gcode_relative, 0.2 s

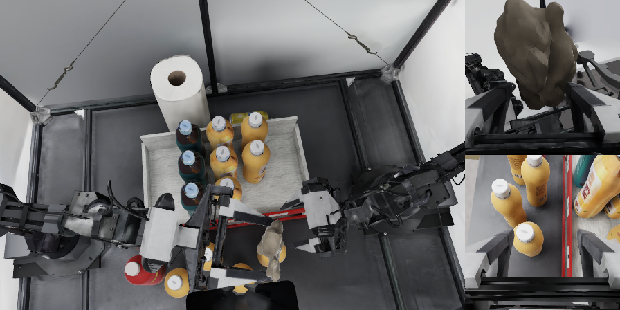R -79 -121 311, -1 71 -70, 100 4 3, 69. L -141 -56 558, -27 -96 2, -96 26 -11, 58. Camera -180 -4 1062, 34 -2 -94, -12 -99 -2

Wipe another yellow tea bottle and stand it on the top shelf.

T1 G91 G1 X-12.8 Y-5.0 Z-25.1 A-2.3 B-0.1 C7.9 S69.6
T2 G91 G1 X0.0 Y0.0 Z0.0 A0.0 B0.0 C0.0 S16.8
